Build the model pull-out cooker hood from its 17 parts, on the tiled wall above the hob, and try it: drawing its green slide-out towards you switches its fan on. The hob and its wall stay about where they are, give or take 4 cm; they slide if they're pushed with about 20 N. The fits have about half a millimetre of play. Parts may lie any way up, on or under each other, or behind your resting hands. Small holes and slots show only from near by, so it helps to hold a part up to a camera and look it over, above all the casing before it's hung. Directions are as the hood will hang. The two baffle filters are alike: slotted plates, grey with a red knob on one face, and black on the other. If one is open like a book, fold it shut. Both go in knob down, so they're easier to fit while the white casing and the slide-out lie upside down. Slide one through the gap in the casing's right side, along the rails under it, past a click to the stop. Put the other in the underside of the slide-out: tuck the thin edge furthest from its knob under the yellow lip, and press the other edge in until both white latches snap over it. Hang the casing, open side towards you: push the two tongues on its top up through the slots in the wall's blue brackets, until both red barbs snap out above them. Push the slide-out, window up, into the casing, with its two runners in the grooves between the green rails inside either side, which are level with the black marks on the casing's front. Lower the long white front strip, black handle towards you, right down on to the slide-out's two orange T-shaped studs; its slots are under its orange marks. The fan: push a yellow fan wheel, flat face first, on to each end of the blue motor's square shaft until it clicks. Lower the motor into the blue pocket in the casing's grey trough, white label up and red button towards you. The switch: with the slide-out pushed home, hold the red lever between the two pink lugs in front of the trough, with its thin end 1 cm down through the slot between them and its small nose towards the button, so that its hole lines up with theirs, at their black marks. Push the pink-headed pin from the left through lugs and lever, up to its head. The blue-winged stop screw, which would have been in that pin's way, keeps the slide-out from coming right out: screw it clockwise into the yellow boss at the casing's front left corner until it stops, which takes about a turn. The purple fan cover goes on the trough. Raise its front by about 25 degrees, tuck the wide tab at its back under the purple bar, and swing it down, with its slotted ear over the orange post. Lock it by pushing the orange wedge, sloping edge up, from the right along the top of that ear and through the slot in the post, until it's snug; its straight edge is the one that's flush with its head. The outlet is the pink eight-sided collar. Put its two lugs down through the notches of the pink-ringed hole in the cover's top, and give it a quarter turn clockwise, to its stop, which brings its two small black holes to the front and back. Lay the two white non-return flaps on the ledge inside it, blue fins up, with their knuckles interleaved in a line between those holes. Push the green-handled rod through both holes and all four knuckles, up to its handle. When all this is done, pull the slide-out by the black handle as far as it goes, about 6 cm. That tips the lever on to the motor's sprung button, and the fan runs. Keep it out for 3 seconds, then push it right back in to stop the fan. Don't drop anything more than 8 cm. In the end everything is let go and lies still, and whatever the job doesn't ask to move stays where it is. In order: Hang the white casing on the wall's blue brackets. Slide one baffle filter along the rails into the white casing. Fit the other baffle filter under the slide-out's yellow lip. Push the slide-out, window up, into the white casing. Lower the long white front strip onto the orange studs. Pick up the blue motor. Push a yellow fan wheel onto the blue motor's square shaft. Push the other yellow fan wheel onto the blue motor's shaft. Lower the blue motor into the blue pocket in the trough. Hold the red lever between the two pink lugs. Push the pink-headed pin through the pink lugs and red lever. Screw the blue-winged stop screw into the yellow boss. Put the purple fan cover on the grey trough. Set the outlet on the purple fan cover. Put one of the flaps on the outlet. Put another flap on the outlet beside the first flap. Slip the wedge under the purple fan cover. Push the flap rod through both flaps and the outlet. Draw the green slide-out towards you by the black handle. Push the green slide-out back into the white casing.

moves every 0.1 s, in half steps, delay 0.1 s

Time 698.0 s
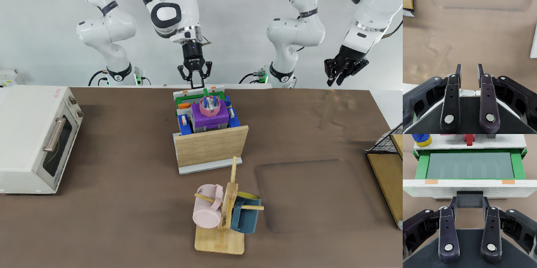C554 R500678433516571431402502479040e402586537 L614645410500600500401500487028e616583530

R498510516
R498510516
R498510516
R498510516
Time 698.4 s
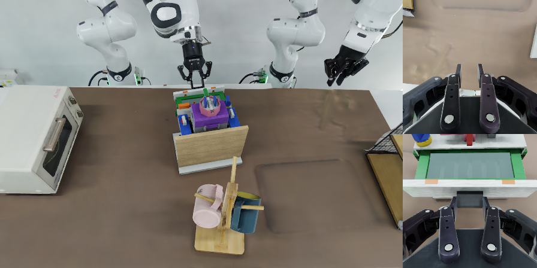C554 R500678433516571431402502479040e402586537 L614645410500600500401500487028e616583530

R498510516
R498510516
R498510516
R498510516
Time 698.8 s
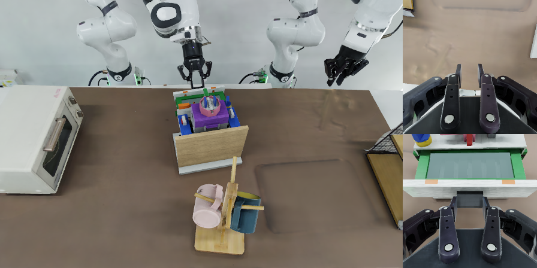C554 R500678433516571431402502479040e402586537 L614645410500600500401500487028e616583530

R498510516
R498510516
R498510516
R498510516
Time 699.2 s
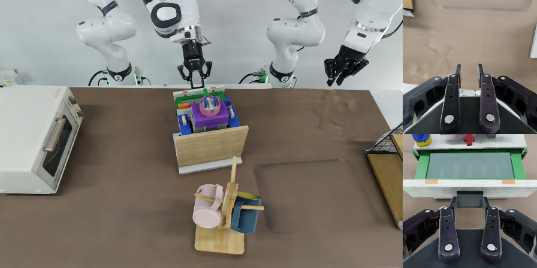C554 R500678433516571431402502479040e402586537 L614645410500600500401500487028e616583530

R498510516
R498510516
R498510516
R498510516
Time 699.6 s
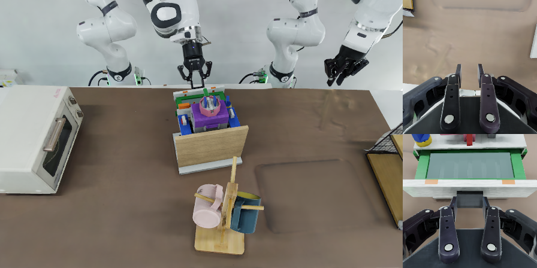C554 R500678433516571431402502479040e402586537 L614645410500600500401500487028e616583530

R498510516
R498510516
R498510516
R498510516
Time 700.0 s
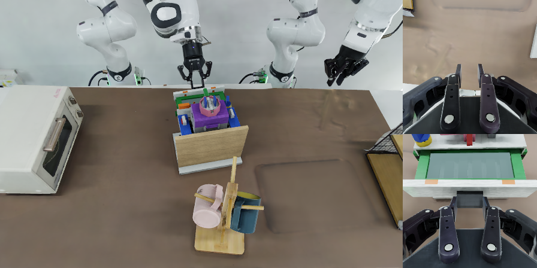C554 R500678433516571431402502479040e402586537 L614645410500600500401500487028e616583530

R498510516
R498510516
R498510516
R498510516
R498510516
R498510516
R498510516
R498510516
R498510516
R498510516
R498510516
R498510516
R498510516
R498510516
R498510516
R498510516
R498510516
R498510516
R498510516
R498510516
R498510516
R498510516
R498510516
R498510516
R498510516
R498510516
R498510516
R498510516
R498510516
R498510516
R498510516
R498510516
R498510516
R498510516
R498510516
R498510516
R498510514
R498510516
R498510516
R498510516
R498510514
R498510514
R498510514
R498510516
R498510516
R498510514
R498510514
R498510514
R498510514
R498510514
R498510514
R498510514
R498510514
R498510514
R498510514
R498510514
R498510514
R498510514
R498510514
R498510514
R498510514
R498510514
R498510514
R498510514
R498510514
R498510514
R498510514
R498510514
R498510514
R498510514
R498510514
R498508510500500504514
R498506508500500504511
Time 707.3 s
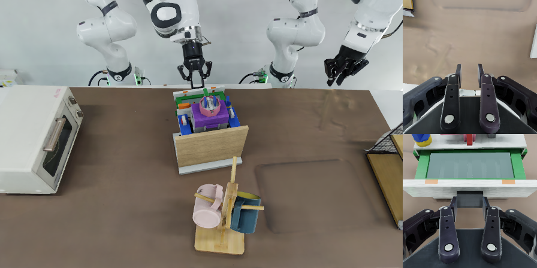C554 R500678433516571431402502479040e402586537 L614645410500600500401500487028e616583530

R500506502500500502511
R500504498500500502505
R502498490
R504496486
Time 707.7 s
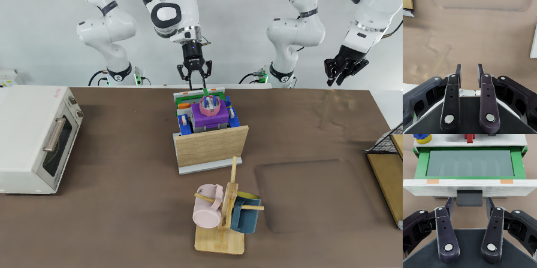C554 R499679433516571431402502479051e402586537 L614645410500600500401500487028e616583530

R504494482
R507494478500500498500
R509494470
R513496460
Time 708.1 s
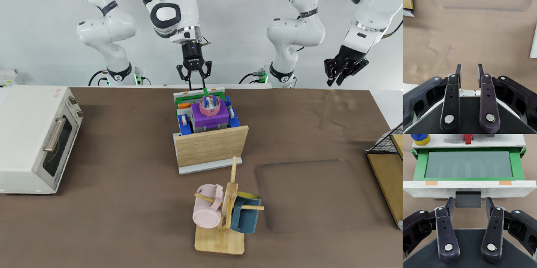C554 R499678433516571431402502480051e402586537 L614645410500600500401500487028e616583530

R517496454
R521498448
R523502447
R525506443
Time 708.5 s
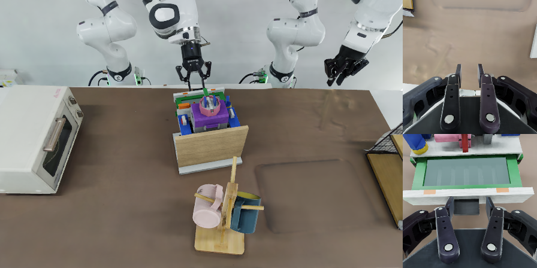C554 R499677429516570431402504481051e403586537 L614645410500600500401500487028e616583530

R527510441
R527514439
R529518437
R529520437
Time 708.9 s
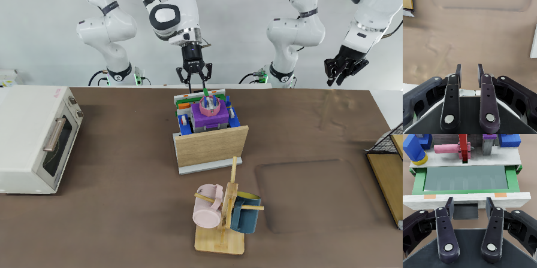C554 R499675425516569429402503481051e405586535 L614645410500600500401500487028e616583530

R527524443
R527528449506498500500
R525530455506498500500
R525532459506498500500
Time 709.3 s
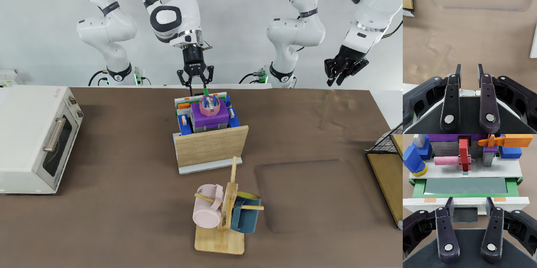C554 R500674420515568429402502480051e408585532 L614645410500600500401500487028e616583530

R521532462508498500500
R517532466508498498500
R517532470508498498500
R517532472508498498500
